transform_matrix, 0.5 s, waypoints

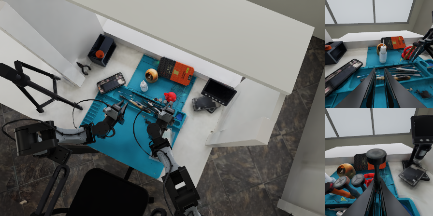R 451 -60 104, 99 1 -15, 0 -100 -5, 10. L 360 146 104, 97 -13 -20, -13 -99 0, 20. Camera 236 -111 1098, 18 8 -98, 42 -91 0
right matrix: 0.147 0.005 0.989 0.451 -0.048 -0.999 0.012 -0.060 0.988 -0.050 -0.147 0.104; gripper: 0.010
left matrix: 0.197 -0.133 0.971 0.360 -0.022 -0.991 -0.131 0.146 0.980 0.005 -0.198 0.104; gripper: 0.020

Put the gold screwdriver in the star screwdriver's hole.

right matrix: 0.148 0.007 0.989 0.414 -0.055 -0.998 0.015 -0.068 0.987 -0.056 -0.147 0.122; gripper: 0.000
left matrix: 0.200 -0.122 0.972 0.363 -0.022 -0.993 -0.120 0.134 0.979 0.002 -0.201 0.100; gripper: 0.019
